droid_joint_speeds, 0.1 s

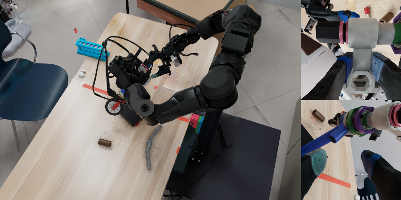R joints 33 41 -69 56 -14 -11 57, 305 -53 173, 31 95 -11, 52 -7 85, 43. L joints -69 -29 72 71 70 -9 -63, 349 -6 250, 0 -68 -73, 34 69 -64, 20. Camera -20 739 1240, 21 -52 -83, -93 -38 0

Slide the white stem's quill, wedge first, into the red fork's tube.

[0.00, 0.00, 0.00, 0.00, 0.00, 0.00, 0.00, 0.53, 0.02, 0.00, 0.01, -0.06, 0.01, 0.06, 0.00, 1.00]
